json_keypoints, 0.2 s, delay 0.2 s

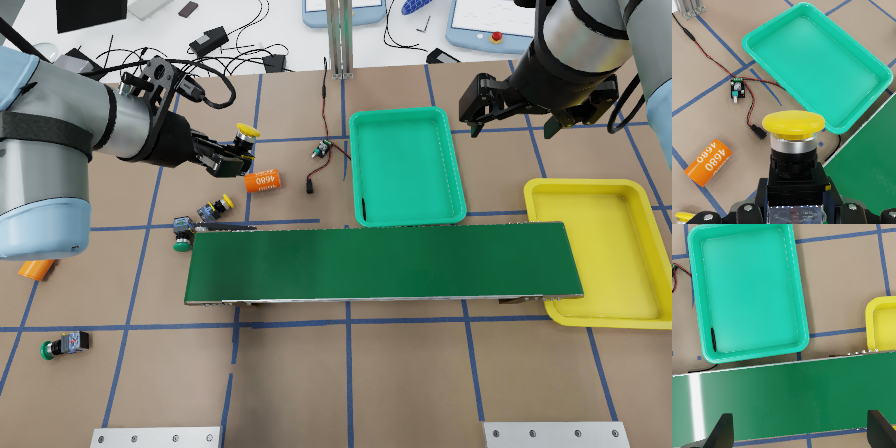R 489 -224 393, 19 -2 -98, -9 -100 1, 89. L 527 172 303, 31 -44 -84, -67 -73 14, 41. Camera 184 -18 792, 41 5 -91, -1 -100 -6
{"right": {"points": [466.6, -220.9, 510.4, 494.3, -169.7, 392.3, 484.5, -277.8, 392.9]}, "left": {"points": [489.5, 225.0, 403.9, 506.5, 149.6, 307.1, 547.2, 194.1, 298.8]}}

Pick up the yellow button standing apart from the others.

{"right": {"points": [466.6, -220.9, 510.4, 494.3, -169.7, 392.3, 484.5, -277.8, 393.0]}, "left": {"points": [485.1, 145.6, 455.8, 507.9, 72.1, 363.1, 526.3, 82.0, 362.2]}}
